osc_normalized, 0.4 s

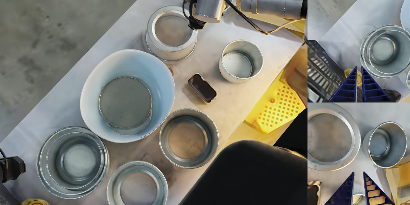R 396 -491 152, 21 -26 -94, 2 -96 27, 21. L 502 225 209, 15 -20 -97, -67 -74 4, 11. Camera 190 3 1087, 15 -18 -97, -76 -65 0

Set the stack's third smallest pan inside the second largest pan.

done
